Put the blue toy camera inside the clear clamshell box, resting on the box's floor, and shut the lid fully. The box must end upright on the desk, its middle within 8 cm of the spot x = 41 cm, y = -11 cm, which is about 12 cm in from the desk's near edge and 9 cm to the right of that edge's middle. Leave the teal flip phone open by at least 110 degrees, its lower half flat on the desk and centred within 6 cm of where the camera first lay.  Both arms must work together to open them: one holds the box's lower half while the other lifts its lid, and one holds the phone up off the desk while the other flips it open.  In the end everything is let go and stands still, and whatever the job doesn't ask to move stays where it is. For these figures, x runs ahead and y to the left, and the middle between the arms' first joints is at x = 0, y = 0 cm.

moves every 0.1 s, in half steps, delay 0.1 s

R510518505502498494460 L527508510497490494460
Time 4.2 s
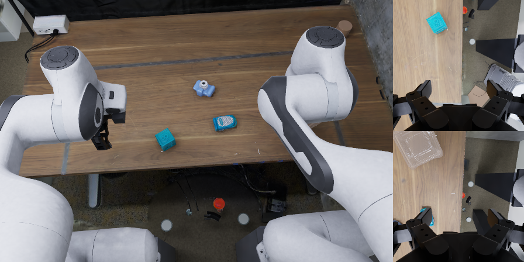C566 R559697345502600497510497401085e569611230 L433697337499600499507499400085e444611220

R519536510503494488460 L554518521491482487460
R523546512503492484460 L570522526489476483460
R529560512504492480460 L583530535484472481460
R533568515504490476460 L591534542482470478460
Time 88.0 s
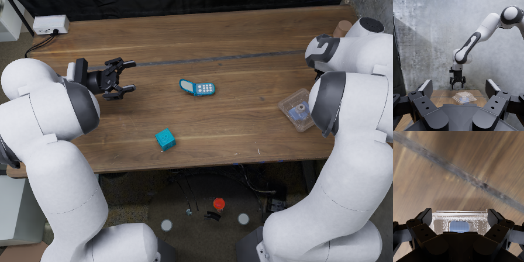C566 R616750401498600498554500416085e576620314 L448702389598479507507500400082e422631314

R510506505
R510504505504500494500
R508504505504500494500
R508504505
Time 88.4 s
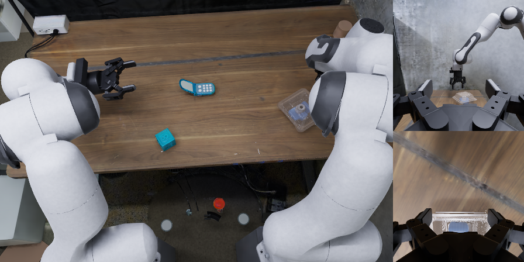C566 R617750402498600499554500416085e576620314 L448702389598479507507500400082e422631314

R506506500
R504504498
hold
hold
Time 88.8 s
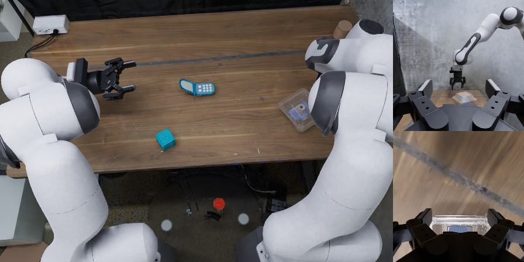C566 R618751402500600500554500416085e576620315 L448702389598479507507500400082e422631314

hold
hold
hold
hold
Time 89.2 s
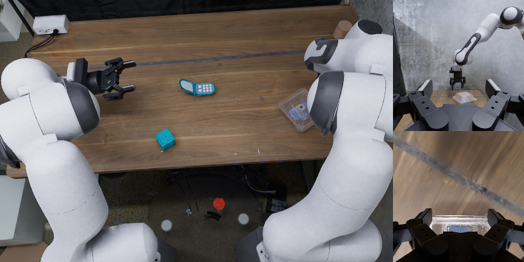C566 R618751402500600500555500416085e575621315 L448702389598479507507500400082e422631314

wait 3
R498526500
R496552498
R496576498
R494592500
R486582501
R478566500501502506500
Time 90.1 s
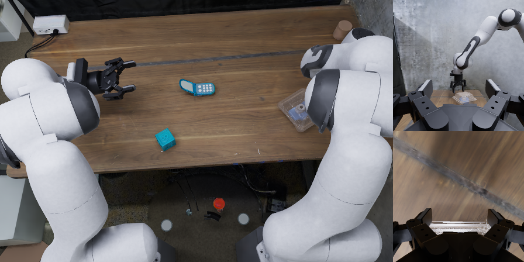C566 R618761400503600499555498417085e575624319 L448702389598479507507500400082e422631314

R470538496501504506500
R464516493503504506500
R458502476503520506500
R449496462503538506500
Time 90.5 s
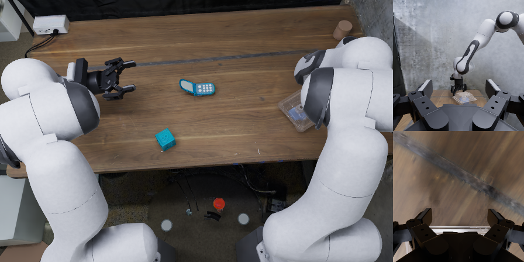C566 R616767399503600498555497416085e575626322 L448702389598479507507500400082e422631314

R434492450503546506500
R425486442503550506500
R410482444503538506500
R402480450504528504500
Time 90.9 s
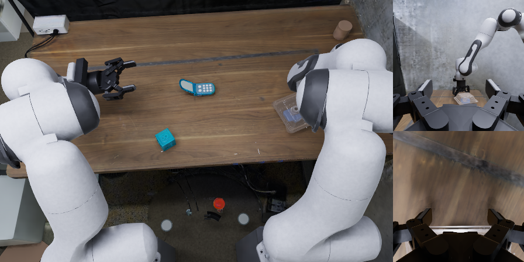C566 R608768393502600498538497407085e572624320 L448702389598479507507500400082e422631314

R395480455504518504500
R393482459504512504500
R395484461503508506500
R399484463504508504500
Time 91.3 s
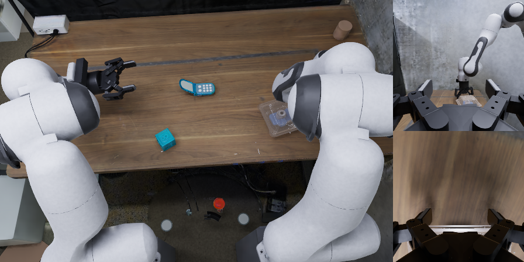C566 R594768387502600499531498405085e566620315 L448702389598479507507500400082e422631314

R401484464502506504500
R399484465502506504500
R399484465502506504500
R399486465502504504500
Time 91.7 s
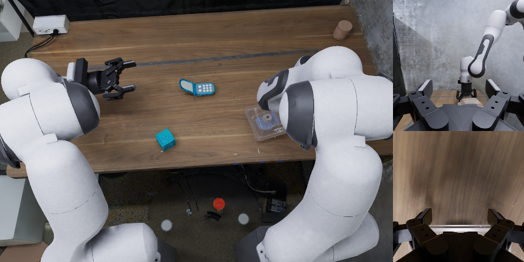C566 R578768383502600499530498405085e561618311 L448702389598479507507500400082e422631314

R399486463502504504500
R399486463
R403486466
R412486469
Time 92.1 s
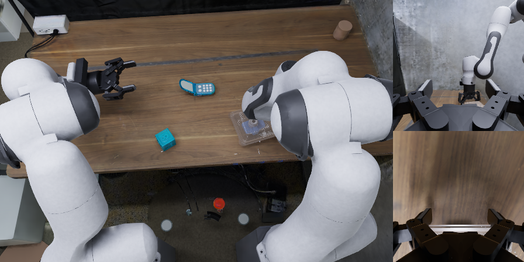C566 R564768378501600499529499404085e556616308 L448702389598479507507500400082e422631314

R428486474
R442486477
R453486480
R459486483
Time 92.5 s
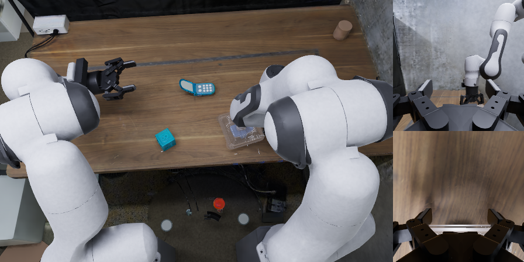C566 R554768376501600499529499404085e553615306 L448702389598479507507500400082e422631314

R469486485
R471486488
R473486488
R473488488
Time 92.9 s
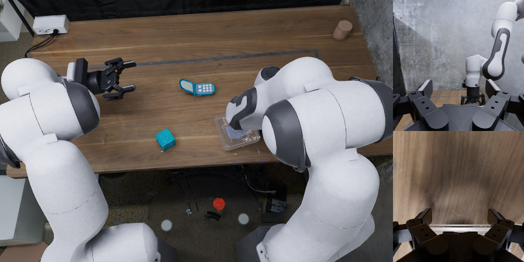C566 R551767375501600499529499404085e552615305 L448702389598479507507500400082e422631314

R471488488
R469488487
R473488488
R479486490
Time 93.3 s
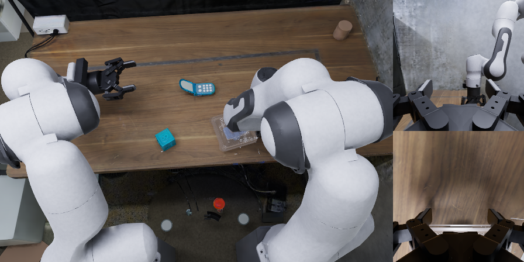C566 R548767374501600499529499404085e552615305 L448702389598479507507500400082e422631314

R487486491
R489486491
R491486493
R491486493
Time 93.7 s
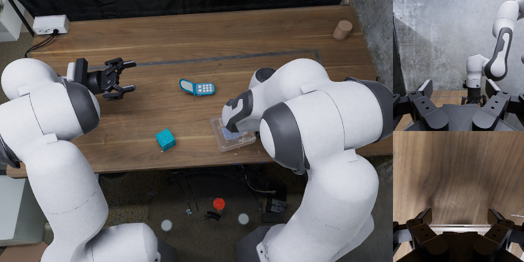C566 R548767374501600499529499404085e551615304 L448702389598479507507500400082e422631314

R491488493
R495490494
R498496496
hold
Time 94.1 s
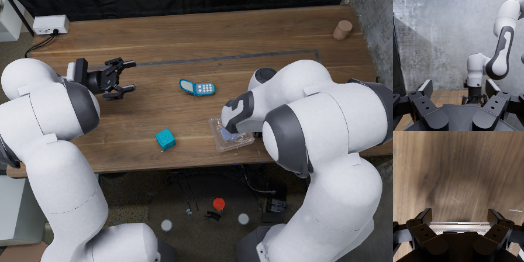C566 R546766373500600500528500404085e552614303 L448702389598479507507500400082e422631314

R504502500
R504504502
R504504502
R502504502
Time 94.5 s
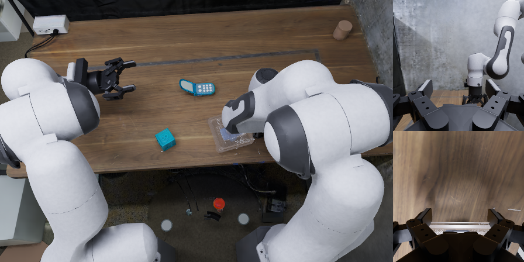C566 R547765372500600500528500404085e553613302 L448702389598479507507500400082e422631314

R500504502
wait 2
R500504502
R502502502
R502502502
R521492508
R541482515
R559444519
R566406522
